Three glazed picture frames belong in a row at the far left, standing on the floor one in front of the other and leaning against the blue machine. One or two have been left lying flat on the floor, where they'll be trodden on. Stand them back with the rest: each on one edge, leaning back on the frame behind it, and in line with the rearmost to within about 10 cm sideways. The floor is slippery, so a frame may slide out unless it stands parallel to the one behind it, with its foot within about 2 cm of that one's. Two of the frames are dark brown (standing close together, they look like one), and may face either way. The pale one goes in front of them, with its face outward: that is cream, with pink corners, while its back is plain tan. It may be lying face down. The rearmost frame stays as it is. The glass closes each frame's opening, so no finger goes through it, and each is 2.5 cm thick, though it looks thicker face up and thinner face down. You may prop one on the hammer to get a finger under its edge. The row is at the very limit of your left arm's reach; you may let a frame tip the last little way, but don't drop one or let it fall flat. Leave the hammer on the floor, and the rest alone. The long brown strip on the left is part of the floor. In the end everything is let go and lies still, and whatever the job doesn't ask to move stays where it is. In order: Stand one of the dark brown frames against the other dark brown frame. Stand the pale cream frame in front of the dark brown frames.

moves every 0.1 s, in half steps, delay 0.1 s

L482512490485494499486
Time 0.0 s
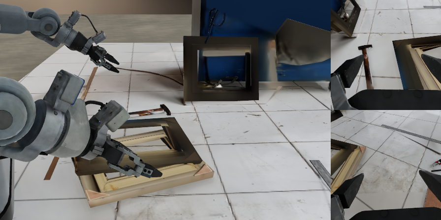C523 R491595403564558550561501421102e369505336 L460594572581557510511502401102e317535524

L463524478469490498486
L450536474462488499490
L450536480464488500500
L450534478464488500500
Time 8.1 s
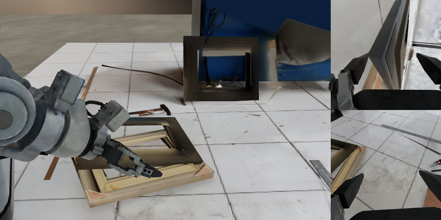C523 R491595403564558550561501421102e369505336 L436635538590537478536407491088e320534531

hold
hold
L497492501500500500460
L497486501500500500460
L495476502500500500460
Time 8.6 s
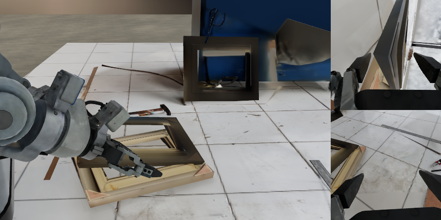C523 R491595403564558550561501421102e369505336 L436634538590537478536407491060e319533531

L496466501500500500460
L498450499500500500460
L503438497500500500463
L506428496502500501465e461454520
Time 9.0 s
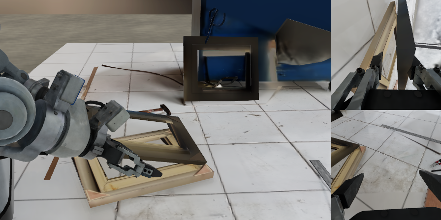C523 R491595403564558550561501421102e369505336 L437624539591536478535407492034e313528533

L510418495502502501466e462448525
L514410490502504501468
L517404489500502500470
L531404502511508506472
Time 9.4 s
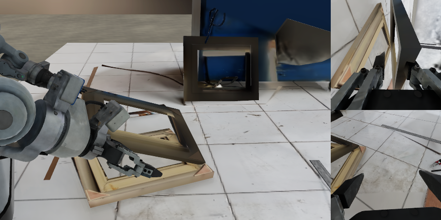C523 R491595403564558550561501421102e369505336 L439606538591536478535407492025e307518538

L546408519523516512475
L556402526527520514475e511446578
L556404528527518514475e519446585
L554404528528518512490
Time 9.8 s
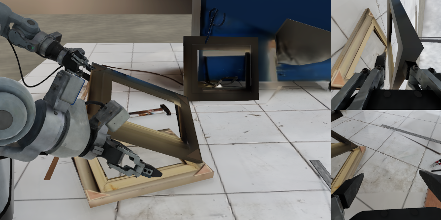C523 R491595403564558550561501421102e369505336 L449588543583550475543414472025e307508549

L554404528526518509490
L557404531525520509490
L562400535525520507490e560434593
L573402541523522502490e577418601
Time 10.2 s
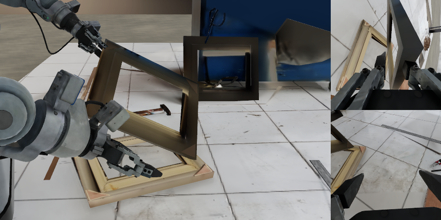C523 R491595403564558550561501421102e369505336 L458572549574562474546425452025e316497565

L576410542519524500490
L577430553514526503490
L581440565514526503490e598468558
L567450575513522505490e577512529
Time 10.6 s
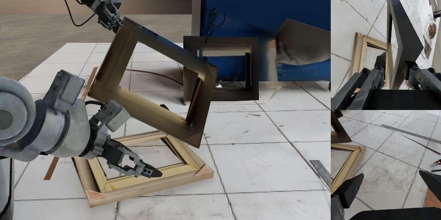C523 R491595403564558550561501421102e369505336 L472557556566567466536432437025e333482582

L563454569511522504490e583468536
L558452563513518498490e582422538
L538464556509516503490e570404531
L532448596518518504490e591334530
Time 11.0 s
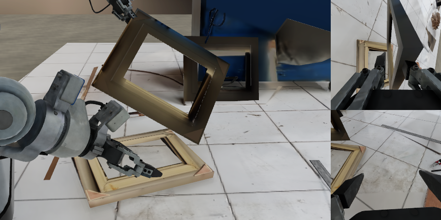C523 R491595403564558550561501421102e369505336 L479554559562569461530434431025e345479586

L524456583514518507490e592332522
L525438615522526510490e635268510
L521420656531534513490e668218487
L508420675536526513490e646224477
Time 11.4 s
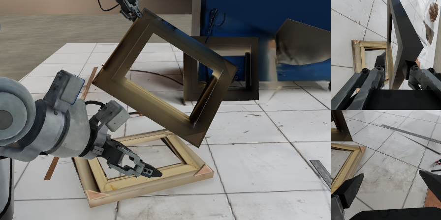C523 R491595403564558550561501421102e369505336 L485553553556567452521432430025e358469589

L491418698538514511490e614236466
L479418715542502508490e579260458
L475418708537494504490e548298455
L477428672529490502490e528346457
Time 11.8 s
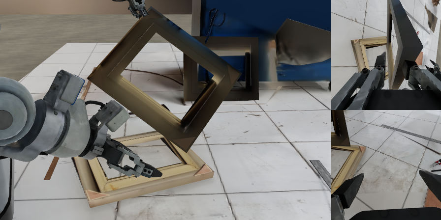C523 R491595403564558550561501421102e369505336 L485550563547574452516439422025e374448588

L495430645527504501490e542396460
L515444601525516502490
L527454580520516503490
L527460573518514502490
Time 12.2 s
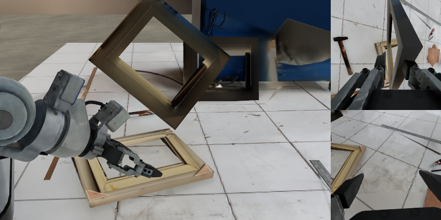C523 R491595403564558550561501421102e369505336 L485539585542582462511453412025e384431581

L532462573519510500490e568470469
L535462574522508499490e572470464
L531466579523510500490
L519480555515504501490
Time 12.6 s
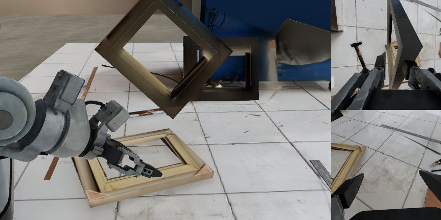C523 R491595403564558550561501421102e369505336 L490534598537588469504465406025e395427576

L526486554513500498490
L536488561518502498490e555500477
L543486575524502498490e562504473
L526488552517500500490
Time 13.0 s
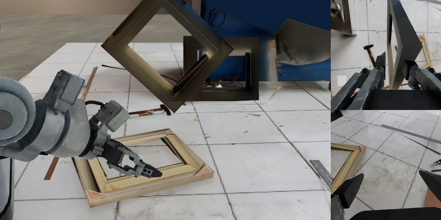C523 R491595403564558550561501421102e369505336 L495533608537590478502476403025e403428573

L526496552515498499490
L537502562519496500490
L544498567522494499490
L535490546514496496490
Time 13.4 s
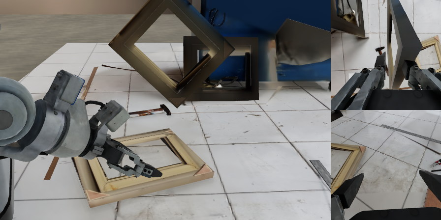C523 R491595403564558550561501421102e369505336 L500535618536593489505486401025e410431571

L530490536511496498490
L530494536511496500490
L532492535511496498490
L527490531510496497490
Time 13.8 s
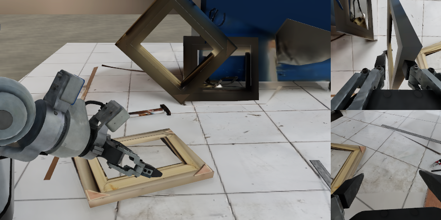C523 R491595403564558550561501421102e369505336 L505536624536593495508492401025e415435570

L522490527509496499490
L519490524507498498490
L518488521508498496490
L516488521507498498490e514504490
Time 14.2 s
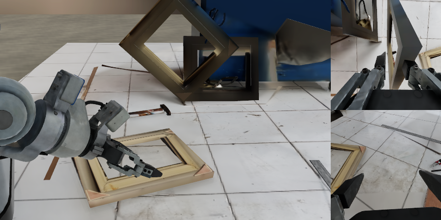C523 R491595403564558550561501421102e369505336 L507536627536593499510496401025e418438569

L517488519507498498490e519508490
L516490521507498498490
L510488520505498498490
L508488513
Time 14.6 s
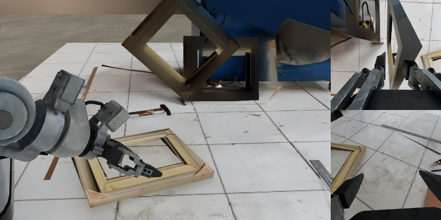C523 R491595403564558550561501421102e369505336 L509536629536593502511498401025e420439568

L507488509
L507488509
L508488507
L508488507
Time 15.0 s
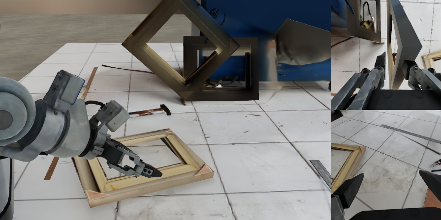C523 R491595403564558550561501421102e369505336 L509536629536593502511498401025e420440568

L504490506
L502492505
L503494503
hold
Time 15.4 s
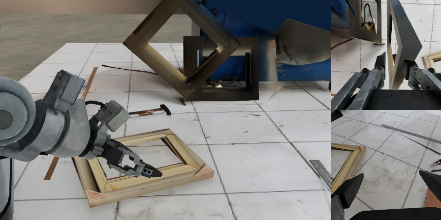C523 R491595403564558550561501421102e369505336 L510535630536593503511498401025e420440568

hold
hold
hold
L495526509501500498490
L490550518
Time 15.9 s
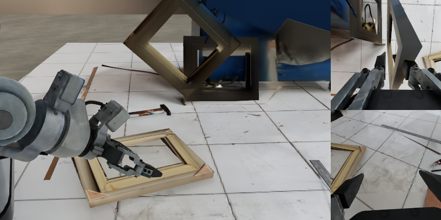C523 R491595403564558550561501421102e369505336 L511535631538593503511499401025e419439569

L463556514500500494490
L449544507500500487490
L442528496499498485490
L442530484498500487490
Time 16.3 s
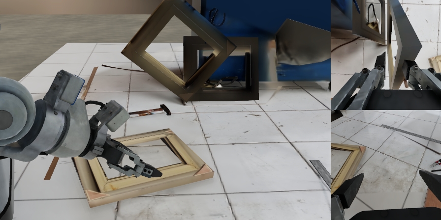C523 R491595403564558550561501421102e369505336 L502544635545589506511501401025e410438574

L439530480498502487490
L438530482498502487490e406492537
L440528483498500487490e400502537
L448526479497500484490
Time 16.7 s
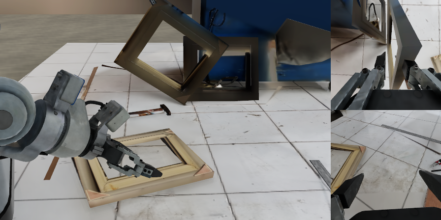C523 R491595403564558550561501421102e369505336 L489550634553585507512501401025e393434580

L451524476498502482490
L443526480499502485490
L460532486499500485490e422534523
L483534488500500487490e441544522
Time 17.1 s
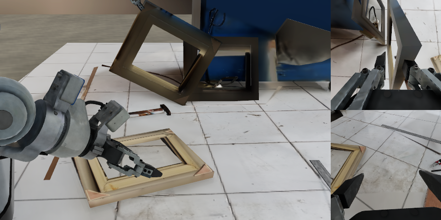C523 R491595403564558550561501421102e369505336 L480554633563577507511500401025e378437585

L500538487499500485490
L505544487500502483490
L512552491500502481490
L518554496500500481490
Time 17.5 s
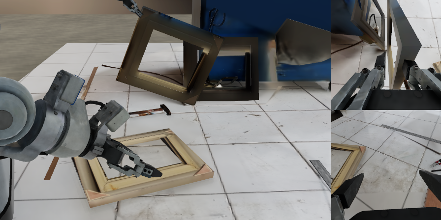C523 R491595403564558550561501421102e369505336 L482561632573568507510500401025e374446588

L532556501500500483490
L541556504502500484490
L551552505503502484490
L555550507501500485490
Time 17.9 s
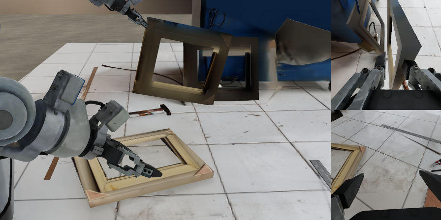C523 R491595403564558550561501421102e369505336 L491571633582557508511499401025e381457589

L538534507501500492490e532554499
L539530510500500494490e529554495
L552530514499500491490
L549528511501502492490
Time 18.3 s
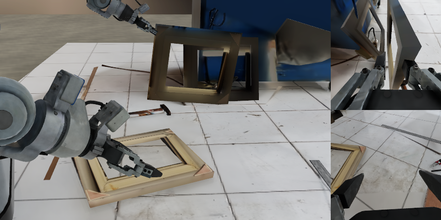C523 R491595403564558550561501421102e369505336 L502577635585551508511498401025e390469588

L545524516500500494490
L541520523499498496490
L539518522499500496490
L523512514
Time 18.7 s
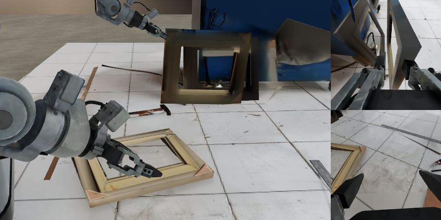C523 R491595403564558550561501421102e369505336 L511580638588548507510497401025e399479584

L514512515501500498490
L514510515499498497490
L516510514
L512508513498500499490
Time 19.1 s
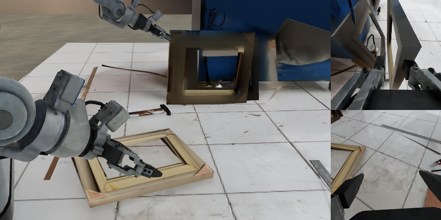C523 R491595403564558550561501421102e369505336 L515582640588546507510496401025e403487581

L509508512
L503506510499500497490
L504508508
L505508510
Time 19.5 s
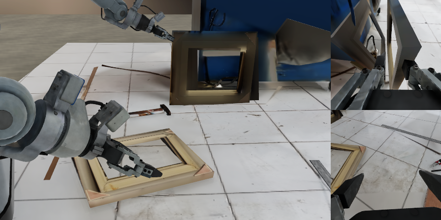C523 R491595403564558550561501421102e369505336 L517583642589545506510495401025e406494577

L507506511499498497490
L502506507
L496504505
L496500505
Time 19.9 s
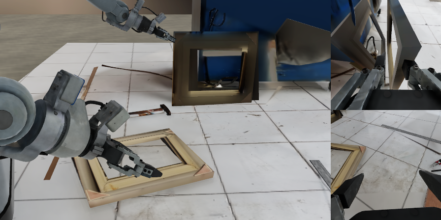C523 R491595403564558550561501421102e369505336 L518584642589544507510494401025e407500574

L495500502
L495502502
L497502501e496506499
hold
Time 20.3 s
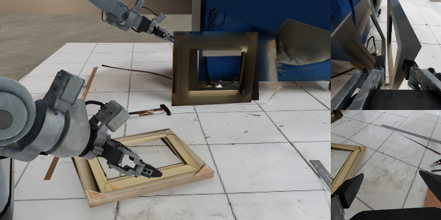C523 R491595403564558550561501421102e369505336 L518584642589544507510494401025e407500575

hold
hold
hold
hold
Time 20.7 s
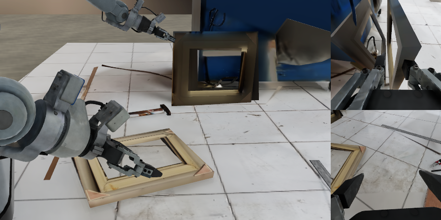C523 R491595403564558550561501421102e369505336 L518584643590544507511494401025e407500575

L499500504502500501522
L497502508502498501522
L495502513502496501519
L496504511501496503506
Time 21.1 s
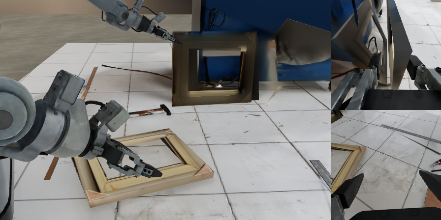C523 R491595403564558550561501421102e369505336 L518583644589544509512495401045e407500575

L494502511501496503500
L494502511502496501500
L493504508502496501500
L492506506501496503500
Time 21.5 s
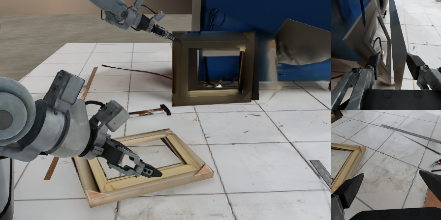C523 R491595403564558550561501421102e369505336 L517582648589543513516497401045e405498576

L486504504
L485500501499498502500
L473496499
L467492491
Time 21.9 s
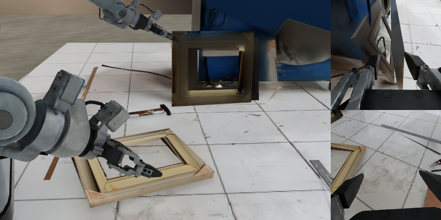C523 R491595403564558550561501421102e369505336 L513580651589544516519498402045e402492580

L452486485
L443480480
L437476480
L444478478e427452525
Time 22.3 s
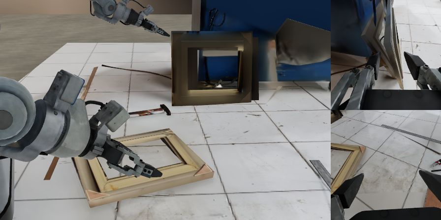C523 R491595403564558550561501421102e369505336 L502575651588544516519499402045e391480586

L454482480e435466517
L474486482
L480490484
L479492486
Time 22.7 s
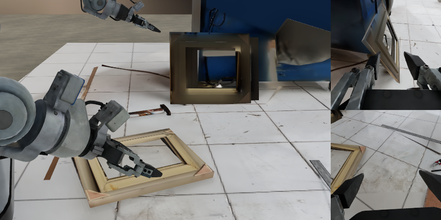C523 R491595403564558550561501421102e369505336 L494571648589544515518498402045e381474590

L475494493
L482496490
L486498491
L488498492
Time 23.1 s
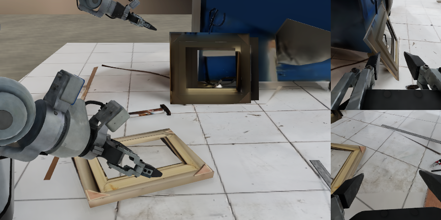C523 R491595403564558550561501421102e369505336 L490569648588544515518497402045e377471590

L487498493
L487498493
L487500493
L494502494
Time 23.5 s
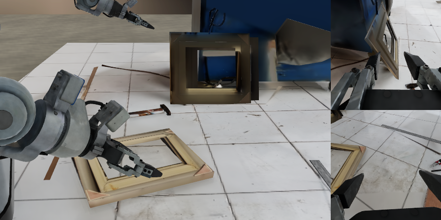C523 R491595403564558550561501421102e369505336 L488568648589544516518497402045e374470590

L498504493
L500504494
L499506496
L499506496
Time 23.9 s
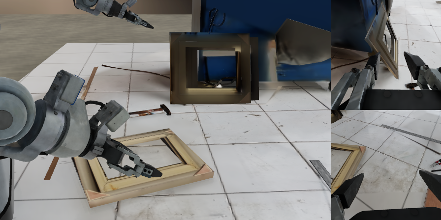C523 R491595403564558550561501421102e369505336 L487567648589544515518497402045e374469591

L499506496
L499504496
L499504497
L499504497
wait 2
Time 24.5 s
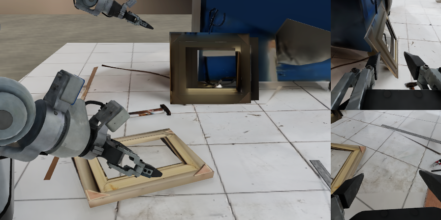C523 R491595403564558550561501421102e370505336 L487568647588544515518497402045e374470591

hold
R503510516497490501460 L499518474503506503540
R508520531497482501460 L497536450504514506540
R511524536497478501460 L495546437502518507540
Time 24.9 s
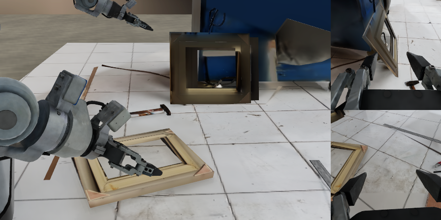C523 R492596407560559554566500425074e373506335 L487571643588546512514500401074e374470591

R506516519497488501460 L496528463501510504527
R506516519497488501460 L496528463501510504515
R506522530496482501460 L497534450502514507506
R511524534496478501466 L495546437501518509500
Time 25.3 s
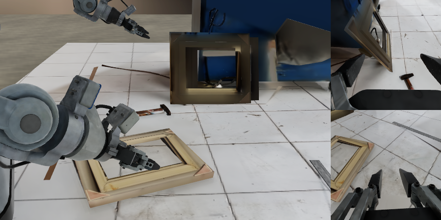C523 R493600412553560559575499433021e381509333 L485578634587550505505501400100e375471590

R505516521497486501480 L497526461501510504500e498512499
R506518519497488501494 L496528463501510504500e496514499
R505524529497482503500 L495534454501512504500
R511524534496478501500 L494544439502516507500
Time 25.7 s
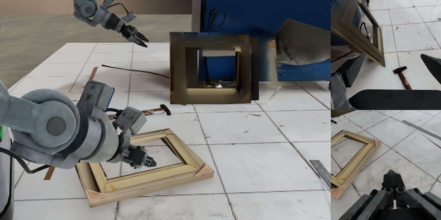C523 R494603418545562564582499443000e389512333 L484585625585553498496502400100e376473590

R509516518496488499500 L500526460501510503500
R508516520497488501500 L498526463501510503500
R506522530497480503500 L494536451502514507500
R513524534496478501500 L494544440501518509500
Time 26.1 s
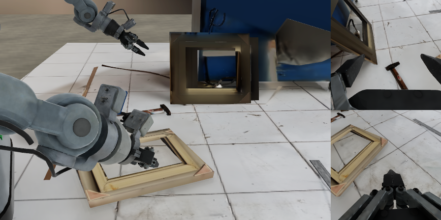C523 R496607424536564568589499454000e397515333 L483592615582556490486503401100e378474590

R509516518497488501500 L498526463501510504500e503514499
R506516519497488501500 L496528464501510503500e501516498
R507522528496482501500 L496534456501512504500
R511524536496478501500 L494544440502516507500
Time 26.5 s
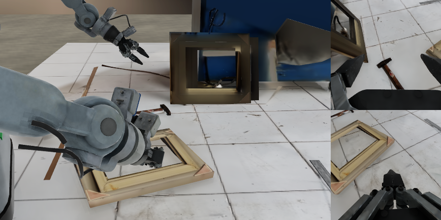C523 R497611430528565570593498464000e405518335 L482599606579560483477503403100e381477589

R508516520497488501500 L497524465503510503500
R510516519497488501500 L495528466501510504500
R507522528497482501500 L494536451502514507500
R513522534497478501500 L494544439502518507500e513522494
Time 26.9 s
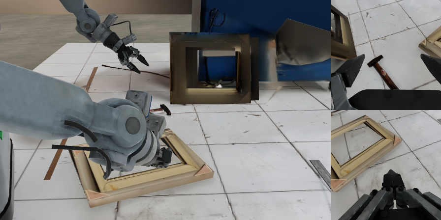C523 R499614435519567572597498476000e413522338 L481606597574563477468503405100e384479588

R508516520497488501500 L497526465501510503500e499518497
R510516520498488499500 L497526467501508504500
R506524530496482501500 L496534456502512505500
R513524536496480501500 L497544442502516507500
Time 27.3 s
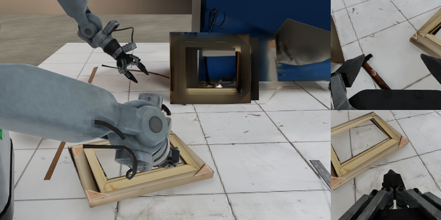C523 R500618441510569572599499488000e421526343 L480613587570566471459503409100e387482587

R510514520497488501500 L496528464502510505500
R508516520499488502500 L496526469502510505500
R507522528497482501500 L493536455502514507500e511522493
R513524536496478501500 L496544439502518507500e515528488
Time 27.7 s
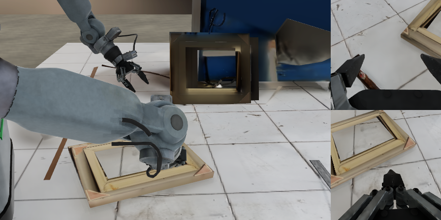C523 R501622446500570572600500500000e428529349 L478620578563570466450502413100e391485586

R510514520497488501500 L499524468501508503500
R510514519497488501500 L499524468501508503500
R506524525497482503500 L496534456502514505500
R514524537497480501500 L495544441502518507500
